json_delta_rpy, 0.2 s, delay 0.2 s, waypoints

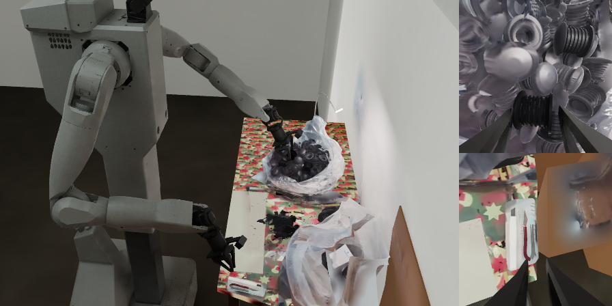R 436 -329 113, 50 -22 -84, -25 -96 10, 21. L 624 339 154, 49 -11 -86, -23 -97 0, 53. Base. Camera 571 -1464 1382, -10 82 -56, 99 12 0

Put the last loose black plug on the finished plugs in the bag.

{"right": {"position": {"x": 0.3, "y": -0.4, "z": 0.3}, "rotation": {"roll": -0.5, "pitch": 0.0, "yaw": -0.2}}, "left": {"position": {"x": -2.5, "y": -4.7, "z": 9.1}, "rotation": {"roll": 0.4, "pitch": 0.2, "yaw": 0.2}, "grip": 0.60}}
